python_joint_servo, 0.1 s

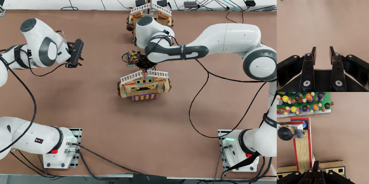R joints 15 55 51 -79 -35 107 66, 414 20 114, -17 -5 -98, 4 -100 4, 0. L joints -14 -18 3 -153 -17 143 105, 418 399 209, 10 -21 -97, -96 25 -16, 31. Camera -49 58 1044, 33 1 -95, 1 -100 -1
right.servo_j([0.267, 0.959, 0.894, -1.372, -0.615, 1.867, 1.154])
right.gripper.move(0.000)
left.servo_j([-0.252, -0.317, 0.045, -2.679, -0.293, 2.496, 1.840])
left.gripper.move(0.031)

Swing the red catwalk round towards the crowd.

right.servo_j([0.268, 0.974, 0.897, -1.362, -0.618, 1.871, 1.153])
